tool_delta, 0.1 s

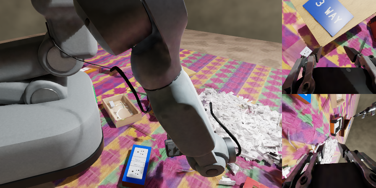R 179 493 555, 10 51 85, -14 -84 52, 43. L 0 514 1340, 46 88 -5, 0 -6 -100, 70. Camera 663, 0 51 86, 100 0 0

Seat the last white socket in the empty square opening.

R500500500500500500501 L492466493506500488501
